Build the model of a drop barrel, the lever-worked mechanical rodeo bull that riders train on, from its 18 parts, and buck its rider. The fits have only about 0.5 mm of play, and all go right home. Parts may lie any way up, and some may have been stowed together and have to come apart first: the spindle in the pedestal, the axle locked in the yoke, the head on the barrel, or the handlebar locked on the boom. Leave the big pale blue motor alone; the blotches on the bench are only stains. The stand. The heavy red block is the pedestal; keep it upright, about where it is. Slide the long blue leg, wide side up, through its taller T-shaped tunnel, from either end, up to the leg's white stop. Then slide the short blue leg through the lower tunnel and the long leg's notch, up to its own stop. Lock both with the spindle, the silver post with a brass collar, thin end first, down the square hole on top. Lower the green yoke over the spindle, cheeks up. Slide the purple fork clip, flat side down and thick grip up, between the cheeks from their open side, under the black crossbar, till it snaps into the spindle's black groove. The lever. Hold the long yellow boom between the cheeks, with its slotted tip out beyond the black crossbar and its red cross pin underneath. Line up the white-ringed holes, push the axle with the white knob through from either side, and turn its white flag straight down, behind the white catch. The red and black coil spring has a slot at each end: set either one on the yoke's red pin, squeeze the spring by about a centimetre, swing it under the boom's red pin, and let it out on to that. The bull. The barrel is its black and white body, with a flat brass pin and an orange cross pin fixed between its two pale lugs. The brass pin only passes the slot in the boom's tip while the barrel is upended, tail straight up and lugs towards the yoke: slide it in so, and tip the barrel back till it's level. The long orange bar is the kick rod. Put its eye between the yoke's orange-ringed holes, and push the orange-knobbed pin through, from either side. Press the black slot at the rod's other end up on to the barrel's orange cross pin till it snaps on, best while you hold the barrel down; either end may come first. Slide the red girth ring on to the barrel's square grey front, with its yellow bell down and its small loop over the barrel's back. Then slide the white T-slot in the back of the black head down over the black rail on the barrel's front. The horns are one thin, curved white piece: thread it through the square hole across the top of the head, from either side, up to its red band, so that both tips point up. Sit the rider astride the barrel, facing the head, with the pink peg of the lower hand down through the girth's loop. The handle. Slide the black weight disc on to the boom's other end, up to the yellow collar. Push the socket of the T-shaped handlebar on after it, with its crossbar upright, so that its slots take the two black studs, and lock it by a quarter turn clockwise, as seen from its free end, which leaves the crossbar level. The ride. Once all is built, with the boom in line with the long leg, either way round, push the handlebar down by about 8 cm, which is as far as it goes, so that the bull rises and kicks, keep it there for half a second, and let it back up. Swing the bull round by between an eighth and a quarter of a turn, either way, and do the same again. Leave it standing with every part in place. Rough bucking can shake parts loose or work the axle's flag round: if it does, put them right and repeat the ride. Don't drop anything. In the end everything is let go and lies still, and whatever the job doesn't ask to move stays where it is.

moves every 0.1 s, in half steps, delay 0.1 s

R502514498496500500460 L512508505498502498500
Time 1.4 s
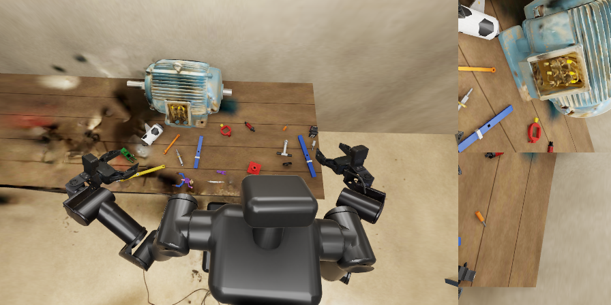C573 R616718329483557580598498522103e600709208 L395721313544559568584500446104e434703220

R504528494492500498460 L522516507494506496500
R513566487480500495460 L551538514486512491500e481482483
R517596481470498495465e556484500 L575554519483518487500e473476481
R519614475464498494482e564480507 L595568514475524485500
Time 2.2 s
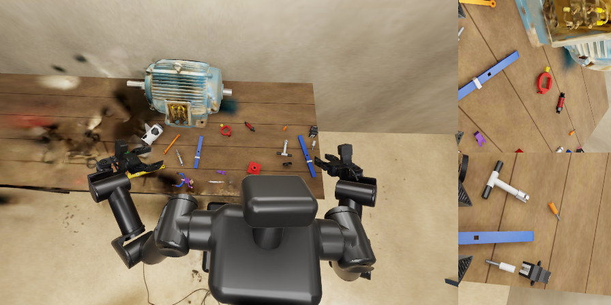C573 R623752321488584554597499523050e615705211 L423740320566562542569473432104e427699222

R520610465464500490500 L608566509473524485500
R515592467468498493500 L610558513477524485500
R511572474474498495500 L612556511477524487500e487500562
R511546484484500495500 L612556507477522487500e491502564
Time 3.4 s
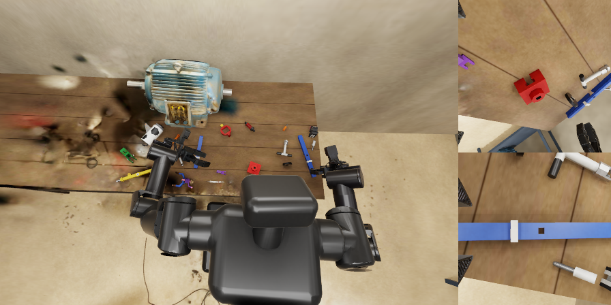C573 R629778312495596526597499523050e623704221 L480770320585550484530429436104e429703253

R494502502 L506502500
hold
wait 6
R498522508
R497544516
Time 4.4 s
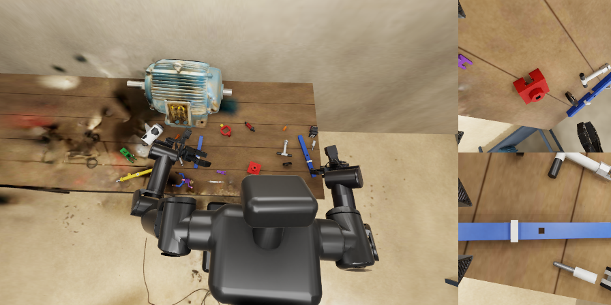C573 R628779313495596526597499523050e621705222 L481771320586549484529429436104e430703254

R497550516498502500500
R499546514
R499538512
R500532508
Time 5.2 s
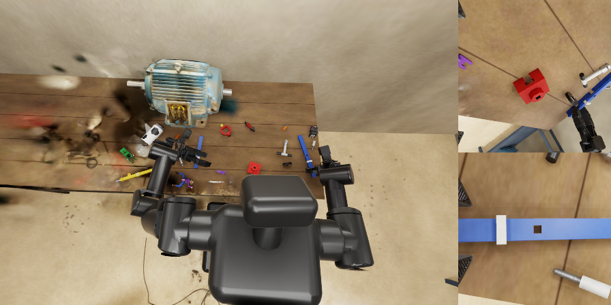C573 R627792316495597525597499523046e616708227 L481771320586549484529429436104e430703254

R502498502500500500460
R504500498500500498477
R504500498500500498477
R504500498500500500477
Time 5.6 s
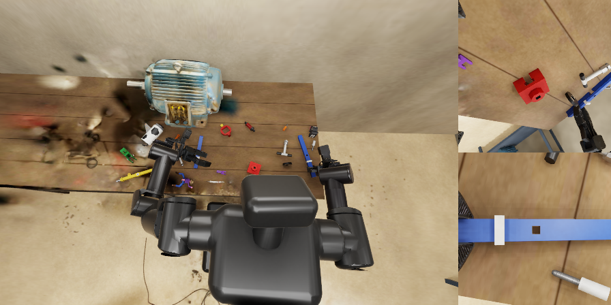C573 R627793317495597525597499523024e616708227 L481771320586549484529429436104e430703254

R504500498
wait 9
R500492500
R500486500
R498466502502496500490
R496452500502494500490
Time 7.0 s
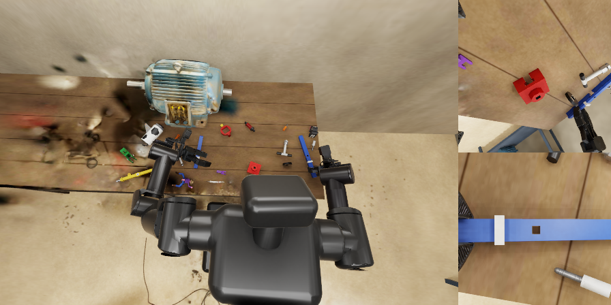C573 R628791316495597524597499523024e618707226 L481771320586549484529429436104e430703254

R483444481504472502490
R468442463506452504490
R462448444504444502490
R460452442504444502490
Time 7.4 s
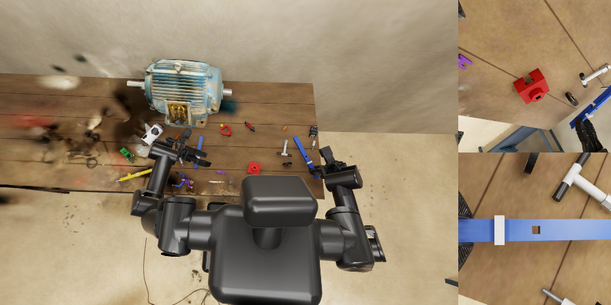C573 R622778310486596525587500550024e628698218 L481771320586549484529429436104e430703254

R454460444502444502490
R450470444500444500490
R442510445498444498490
R438548445498446494490
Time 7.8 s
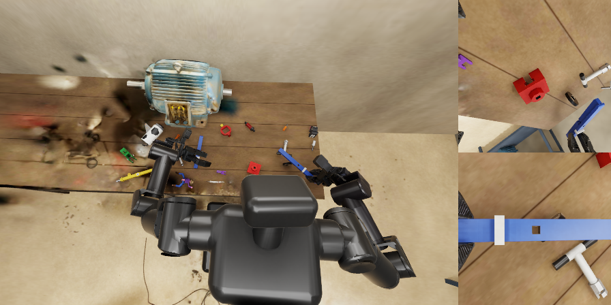C573 R614773301477595520564499577024e637688210 L481771320586549484529429436104e430703254

R442572447498450494490e512490509
R450578456498454496490
R473562477498476498490
R490542494498494500490
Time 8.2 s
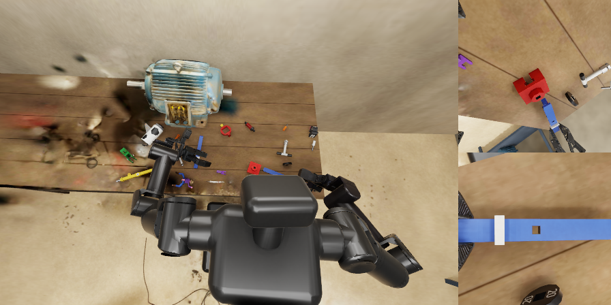C573 R604786292476597511535498594024e640685212 L481771320586549484529429436104e430703254

R496522504
R492514502
R492506504
R492502502
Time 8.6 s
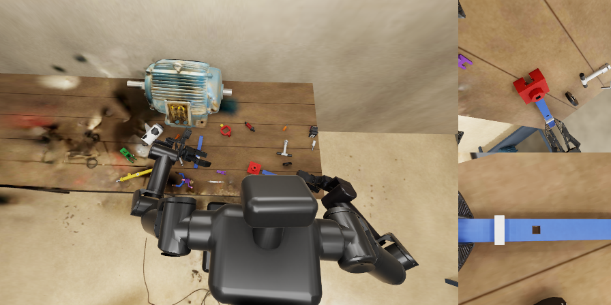C573 R604791292477597510534498594024e639687213 L481771320586549484529429436104e430703254

R494498504
R494498504
R494498502
R494498502
R494498502
R494498502
R494498502
R494498502
R494498502
hold
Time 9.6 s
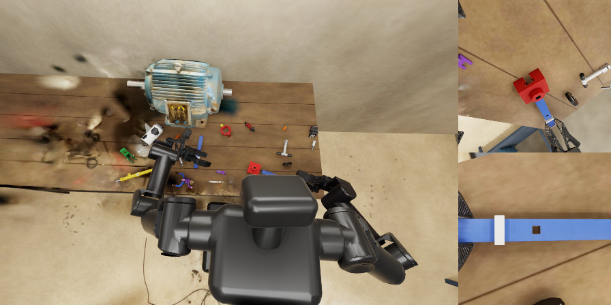C573 R604791292476597511534498594024e639687213 L481771320586549484529429436104e430703254

hold
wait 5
R494506506498498498508
R487510511496498496500
R487508511
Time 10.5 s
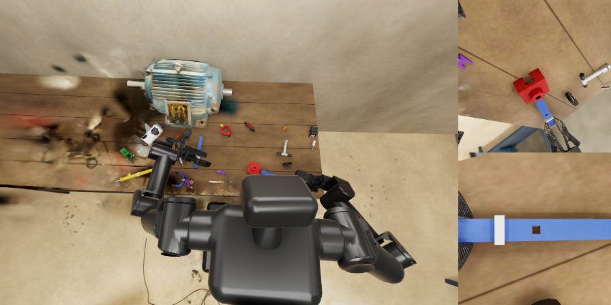C573 R603792293477597510533499594024e638688214 L481771320586549484529429436104e430703254

R490502508
R494502502
R494502502498498500500
R496502500
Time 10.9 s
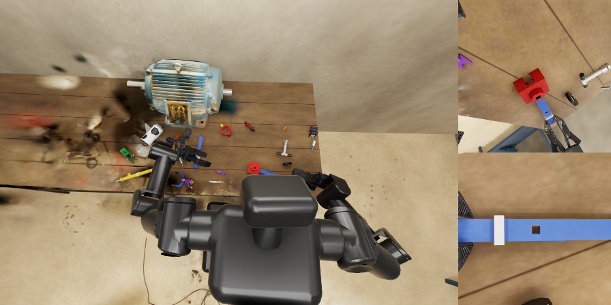C573 R600792294478597509533499594024e637690216 L481771320586549484529429436104e430703254

R500502500500502500500
R500502500
hold
R498502500
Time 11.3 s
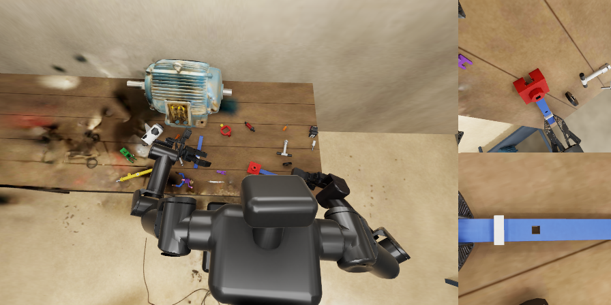C573 R600792294477597509533499594024e637691217 L481771320586549484529429436104e430703254

hold
R492502502
R486502503
R488502501
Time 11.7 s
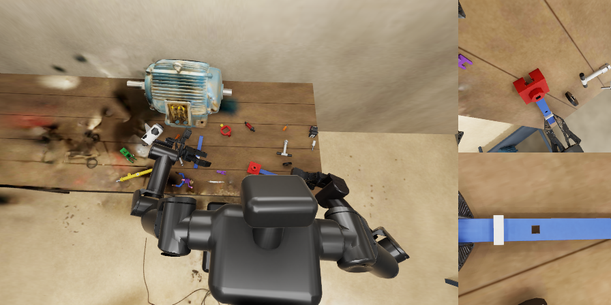C573 R599792295478597509533499594024e636691217 L481771320586549484529429436104e430703254

R496500500
hold
hold
R484500505
R468500511
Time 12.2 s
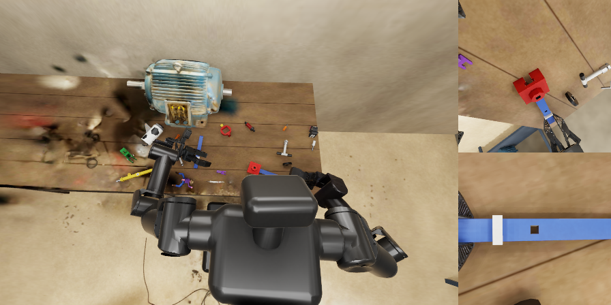C573 R598792295478597509533499594024e636692218 L481771320586549484529429436104e430703254

R453500516
R453500516
R453500516
R455500516
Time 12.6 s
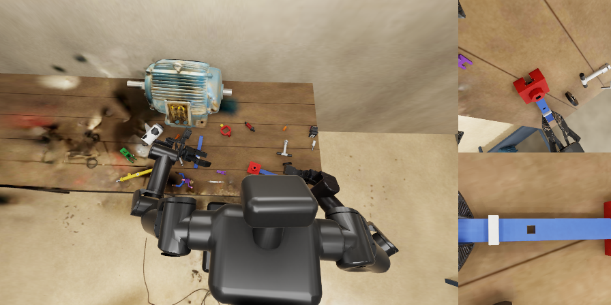C573 R590792298478597509534499594024e632697221 L481771320586549484529429436104e430703254

R455500516
R455500516
R457500516
R457502516
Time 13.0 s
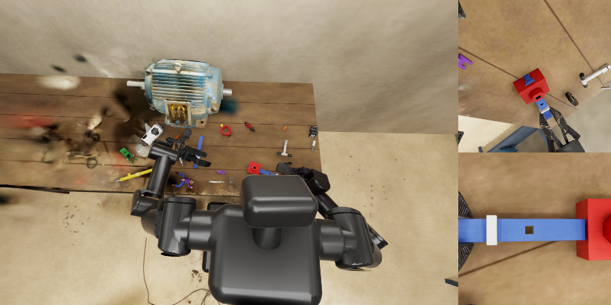C573 R581792301478597509534499594024e627701224 L481771320586549484529429436104e430703254

R459502516
R457502514
R457502514
R457502514
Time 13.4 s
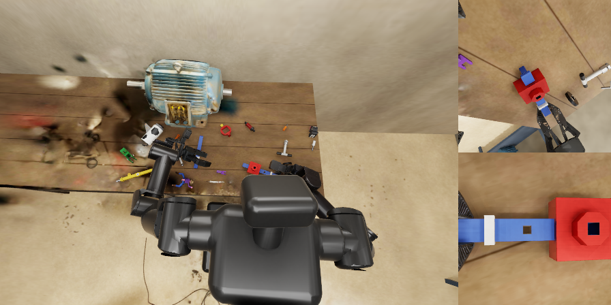C573 R572792304478597509534499594024e622705229 L481771320586549484529429436104e430703254

R457500514
R457500516
R461502514
R467502513
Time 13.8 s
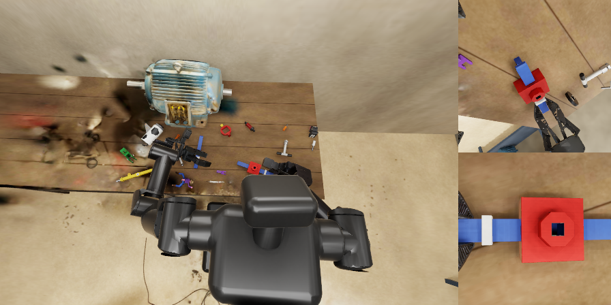C573 R563792307477597509533499594024e617708233 L481771320586549484529429436104e430703254

R474502509
R478502507
R490502504
hold
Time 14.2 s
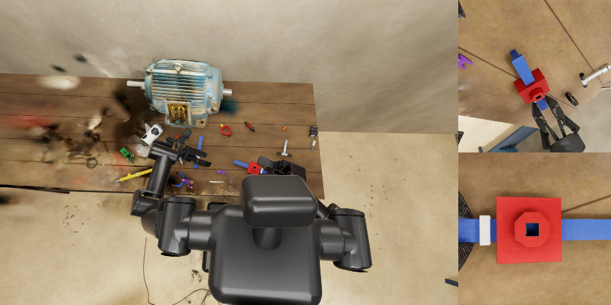C573 R559792309477597509533499594024e614710236 L481771320586549484529429436104e430703254

hold
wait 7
R494502502
R486502503
R488500503
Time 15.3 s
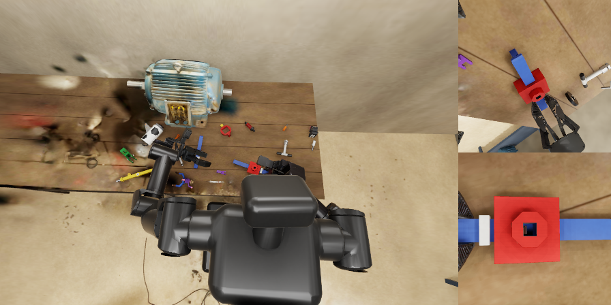C573 R558792309478597509534499594024e613710236 L481771320586549484529429436104e430703254

R492498502
R496498500
hold
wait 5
R498498500500500500526
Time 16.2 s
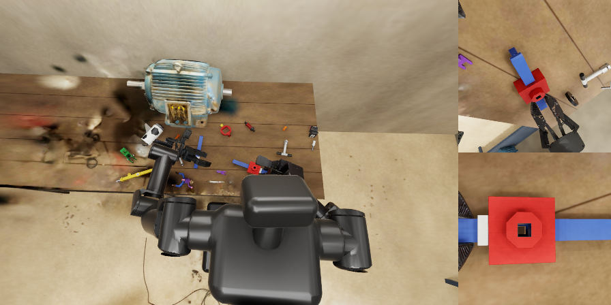C573 R557793309478597509534499594024e612710237 L481771320586549484529429436104e430703254

R498498500500500500526
R502500502500500500520
R504500502500500500508
hold
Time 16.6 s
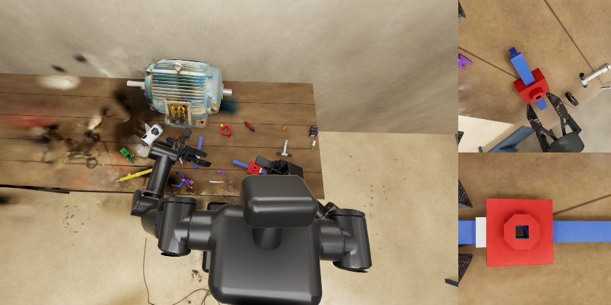C573 R556792309478597509533499594048e612710237 L481771320586549484529429436104e430703254

R504500502
R504500502
R504500502
R506492502
R506484500
R512464501
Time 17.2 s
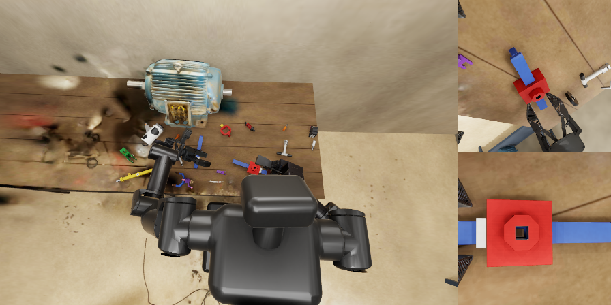C573 R557791309477597508533500594049e613710238 L481771320586549484529429436104e430703254

R514448497
R515460533480496503500
R515476569458492506500
R529472609456494504500
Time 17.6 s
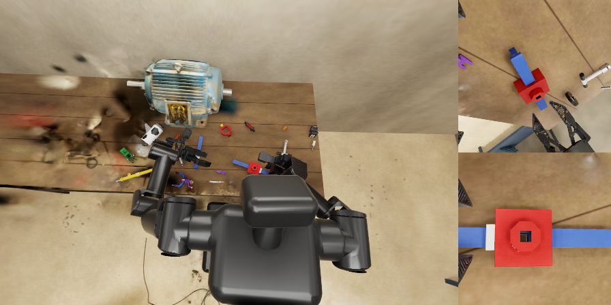C573 R559784312474596490530518594049e613707250 L481771320586549484529429436104e430703254

R527466611454496506500
R530454603454498506500
R532444597456498506500
R529450571466498505500e447412624
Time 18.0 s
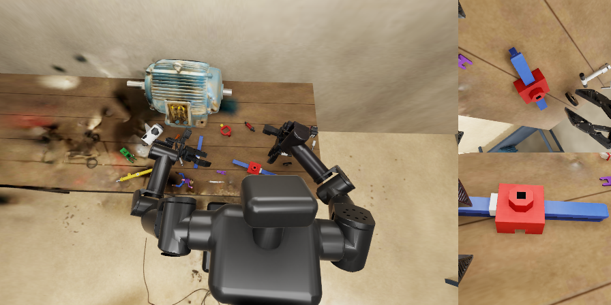C573 R563777327470586459525549584049e607698277 L481771320586549484529429436104e430703254

R524456547474500503500e448420596
R527470533486500495500
R513478523492502498500
R506490510
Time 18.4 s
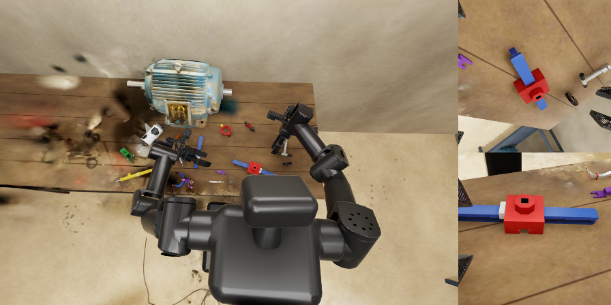C573 R567770336468577445523563574050e597686294 L481771320586549484529429436104e430703254

R504498504
hold
hold
hold
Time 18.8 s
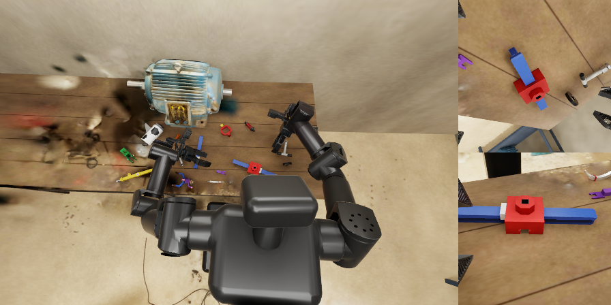C573 R567769337467576444524564574050e595684296 L481771320586549484529429436104e430703254

L502500502e500500502
L508498510502500502500e498498506
L517496521504498502500e495494512
L523492531508498502500e493492518
L528490537510500502500e491488524
L536488544512500505500e491486530
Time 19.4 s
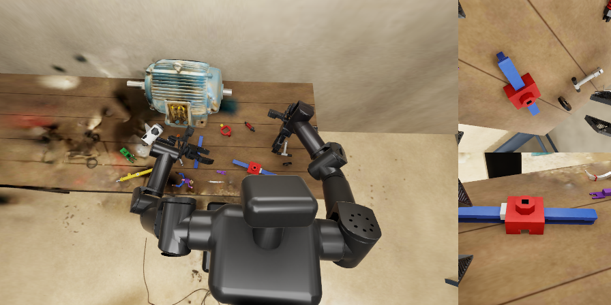C573 R567769336468576444524564574050e595684296 L486770326585551488531432433104e429702257

L540486550512498505500e489482534
L542484550512496505500e488480538
L540486550512496509500e486476537
L538486548510496508500e484472539
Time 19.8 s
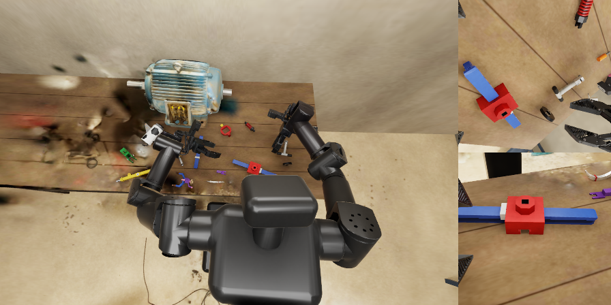C573 R567769336468576444524564574050e595684296 L494768335584554495535439429104e427699263

L534488544508494510500e484468541
L526492539505490514500e482466537
L521496533503490516500e480464535
L509502526501488516500e480460535
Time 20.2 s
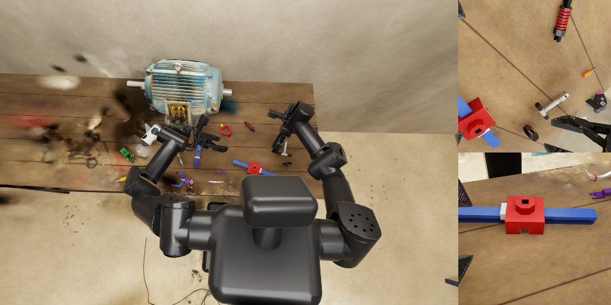C573 R567769336468576444524564574050e595684296 L502766343580561503545445430104e424693270

L497508520499486518500e479458531
L481514511497484522500e479456527
L472518505495484526500e479456525
L458522498493482528500e479456521
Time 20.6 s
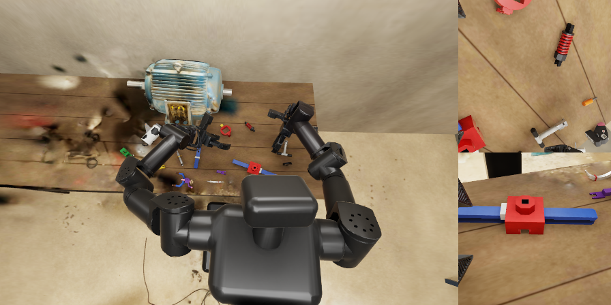C573 R567769336468576444524564574050e595684296 L501769347570571511560450438104e420685276

L446522492491482528500e479456517
L433524483489482530500e479456513
L425524477487480529500e480458509
L421522471487480529500e480460505
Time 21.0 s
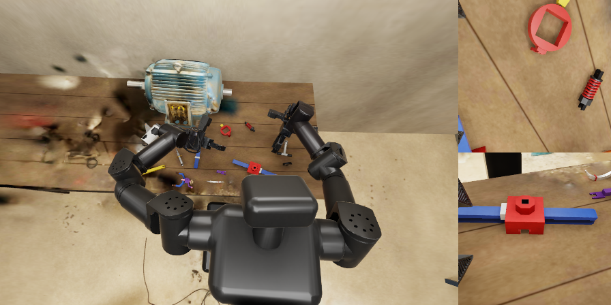C573 R567769336468576444524564574050e595684296 L489775343549586513580461454104e415676279

L417518466487482529500e480462503
L418514462487484527500e482466501
L420510460487484527500e484468499
L426506459485486525500e486472497
